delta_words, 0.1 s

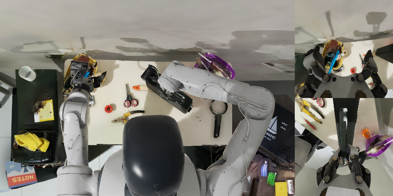R 97 1544 296, 0 100 -1, 59 1 81, 14. L -242 1511 374, 12 57 81, 99 -2 -13, 121. Camera 1758, 0 99 17, 100 0 0

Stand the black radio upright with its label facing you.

R left 13 up 2 away 10 cw 13 tipleft 1 close 14
